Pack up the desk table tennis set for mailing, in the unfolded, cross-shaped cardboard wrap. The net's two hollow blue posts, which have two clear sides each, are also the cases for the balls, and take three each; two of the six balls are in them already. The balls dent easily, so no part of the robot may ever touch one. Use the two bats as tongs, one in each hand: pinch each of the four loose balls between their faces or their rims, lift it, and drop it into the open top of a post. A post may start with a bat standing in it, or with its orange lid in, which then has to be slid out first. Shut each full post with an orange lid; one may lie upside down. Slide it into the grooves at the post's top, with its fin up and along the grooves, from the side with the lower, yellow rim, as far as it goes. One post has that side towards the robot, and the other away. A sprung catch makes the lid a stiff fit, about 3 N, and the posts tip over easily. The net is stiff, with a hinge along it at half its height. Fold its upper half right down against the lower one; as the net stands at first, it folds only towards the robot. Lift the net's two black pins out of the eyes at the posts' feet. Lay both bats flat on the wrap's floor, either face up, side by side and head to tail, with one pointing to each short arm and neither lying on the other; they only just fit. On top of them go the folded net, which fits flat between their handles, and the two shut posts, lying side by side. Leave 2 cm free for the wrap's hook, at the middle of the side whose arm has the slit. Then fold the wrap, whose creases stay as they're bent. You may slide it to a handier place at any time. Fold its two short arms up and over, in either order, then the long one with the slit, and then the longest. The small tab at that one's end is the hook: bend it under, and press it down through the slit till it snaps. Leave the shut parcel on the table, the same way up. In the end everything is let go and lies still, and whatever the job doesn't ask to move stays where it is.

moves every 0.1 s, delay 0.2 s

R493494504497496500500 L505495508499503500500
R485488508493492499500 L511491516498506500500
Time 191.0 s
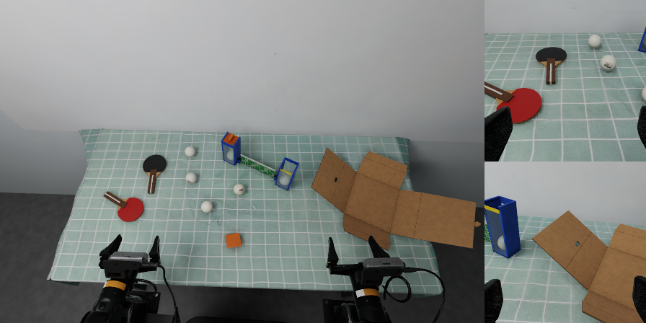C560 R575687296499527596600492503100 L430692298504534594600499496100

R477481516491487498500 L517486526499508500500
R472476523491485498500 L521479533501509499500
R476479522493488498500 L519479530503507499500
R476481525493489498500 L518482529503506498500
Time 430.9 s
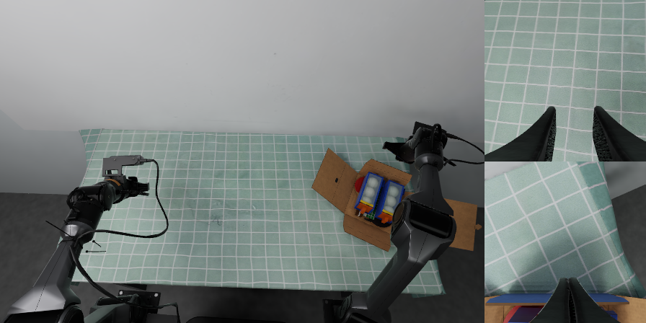C560 R633697366519593533591496458000 L419684336491581558599505509029

R498504507
R498504507
R498503507
R499501506
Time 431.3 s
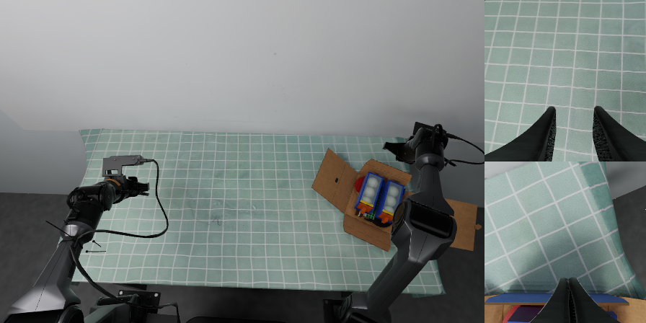C560 R633698366518593533591496459000 L419684336491581558599505509029

R499499504
R499498503
R499498502
hold
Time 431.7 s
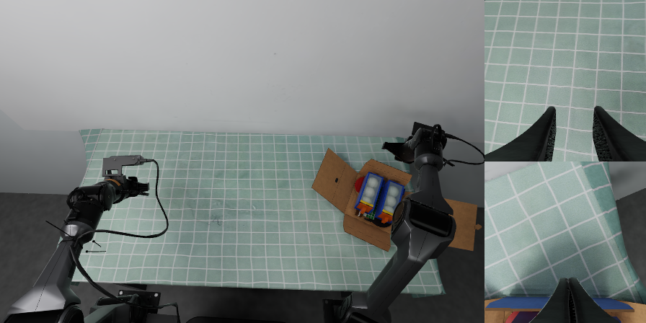C560 R633699367518592534591497459000 L419684336491581558599505509029

hold
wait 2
R498511500
R496523500
R493527494499499501500
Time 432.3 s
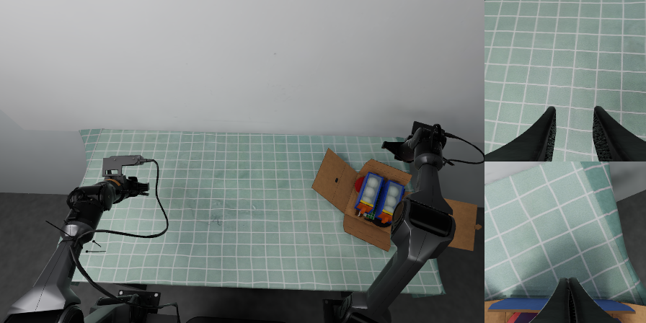C560 R633698368518592535591497459000 L419684336491581558599505509029

R491526487
R489516481
R489505478
R490497479
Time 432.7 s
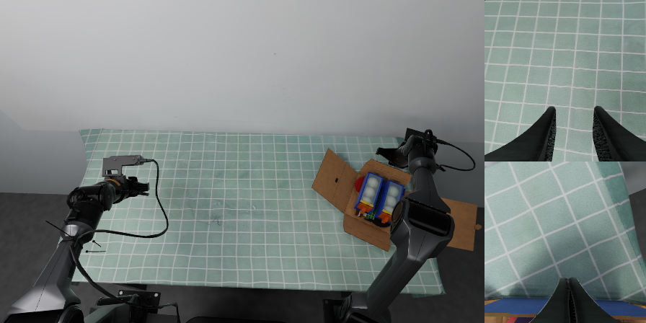C560 R631707366517593534592498460000 L419684336491581558599505509029

R490498480
R491499481
R491500481
R491502480
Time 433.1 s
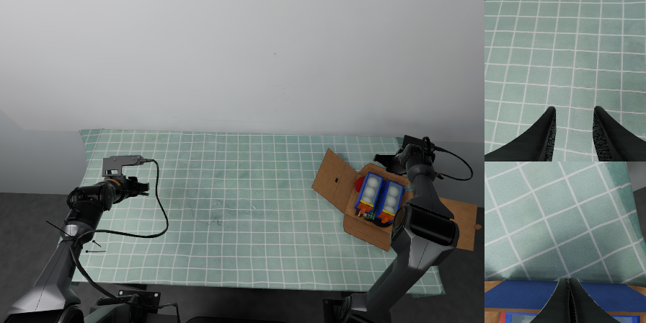C560 R628706360518592535592497460000 L419684336491581558599505509029

R490505479
R492505483
R493509485497500501500
R494511487497500501500
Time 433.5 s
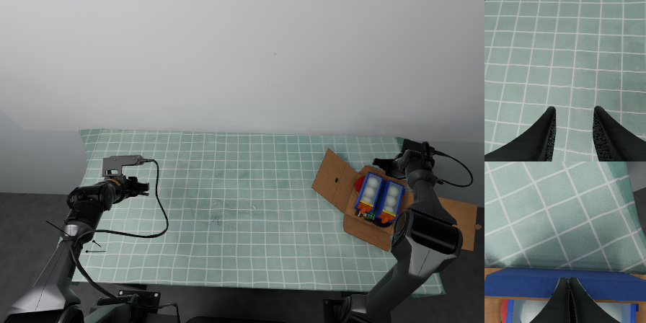C560 R626706357518591537592497461000 L419684336491581558599505509029

R495513487497500501500
R495515488496500502500
R496517488495500502500
R496518489496500502500
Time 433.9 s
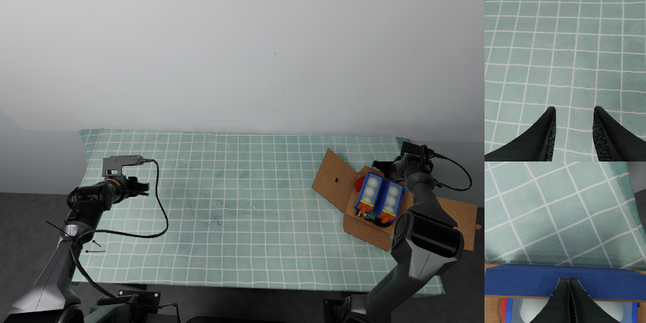C560 R626706356519591538592497461000 L419684336491581558599505509029

R496518490496500502500
R495517490495500502500
R496515490495500502500
R496514490495500502500
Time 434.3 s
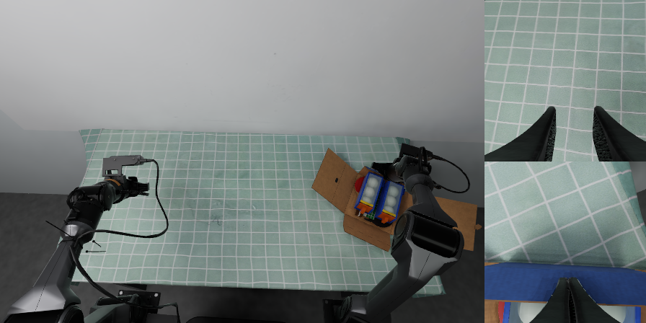C560 R625708355519590539592497461000 L419684336491581558599505509029

R496514490495501502500
R496514490495500502500
R497513491495501502500
R498510492496500502500
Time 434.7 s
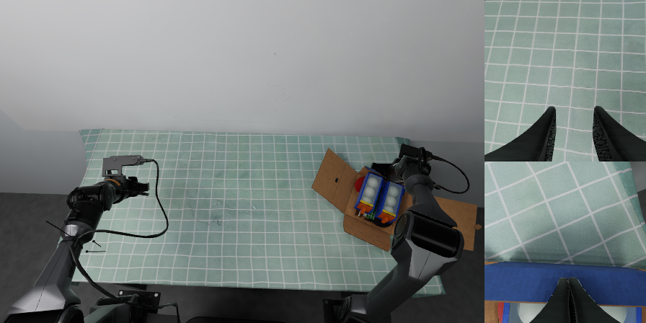C560 R625708355519590538592497461000 L419684336491581558599505509029

R498509493497501502500
R498506495
R498503497
R499502498
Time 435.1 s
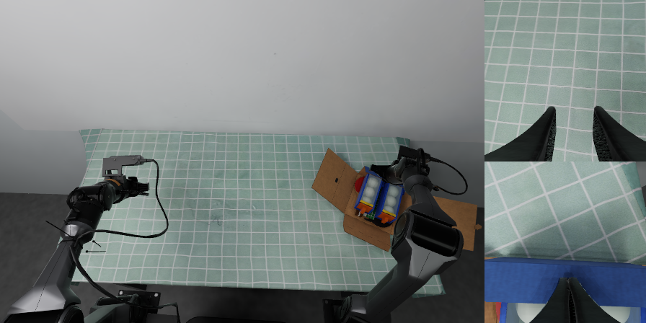C560 R625710354518591537592497461000 L419684336491581558599505509029

hold
hold
R499488498
R498476497
